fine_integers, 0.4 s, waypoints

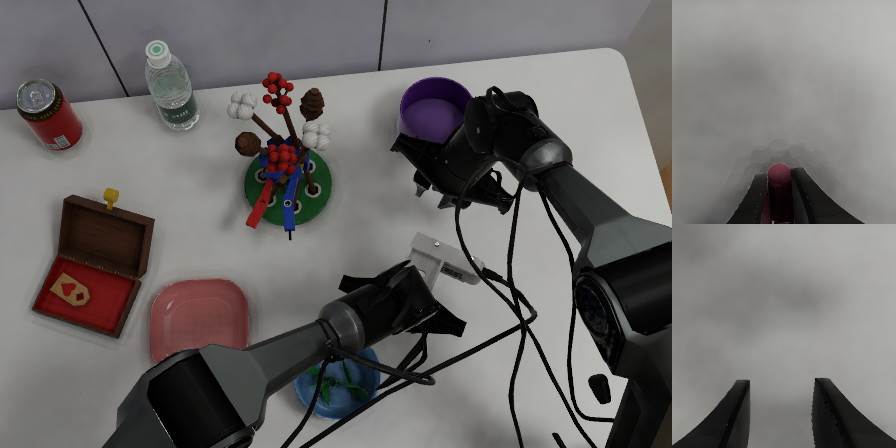R 389 -176 102, 6 19 -98, -55 -81 -19, 28. L 255 -118 32, 18 -10 -98, -49 -87 0, 11. Camera 17 -1 1018, 35 -4 -94, -12 -99 0
38911,-17624,10176,-28122,8587,23,2818,25532,-11821,3205,29728,-7773,3069,1095

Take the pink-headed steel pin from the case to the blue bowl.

38904,-17615,10177,-28121,8585,24,2836,25299,-12124,2439,29656,-7787,3131,334
